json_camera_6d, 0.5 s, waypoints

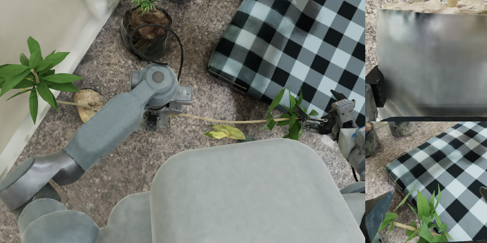R 337 -62 1174, -33 -63 70, 92 -37 10, 101. L -90 -25 1308, -12 19 97, -5 98 -20, 83. Camera 1371, 0 -19 -98
{"right": {"position": [0.337, -0.062, 1.174], "rotation": [-0.197, -0.681, -0.705, 0.923, -0.372, 0.102], "gripper": 0.101}, "left": {"position": [-0.090, -0.025, 1.308], "rotation": [0.992, 0.069, 0.105, -0.047, 0.979, -0.200], "gripper": 0.083}}

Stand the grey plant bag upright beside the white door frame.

{"right": {"position": [0.337, -0.062, 1.174], "rotation": [-0.197, -0.681, -0.705, 0.923, -0.372, 0.102], "gripper": 0.101}, "left": {"position": [-0.092, -0.025, 1.303], "rotation": [0.998, -0.041, 0.039, 0.046, 0.989, -0.143], "gripper": 0.056}}
